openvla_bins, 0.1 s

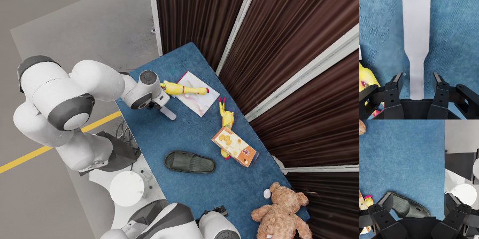R 96 364 795, -4 23 97, -89 43 -14, 85. L -134 -91 1184, -2 25 97, -63 75 -21, 47. Camera 1162, 1 -25 -97

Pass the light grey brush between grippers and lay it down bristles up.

128 128 128 128 128 128 255 128 128 128 128 128 128 23
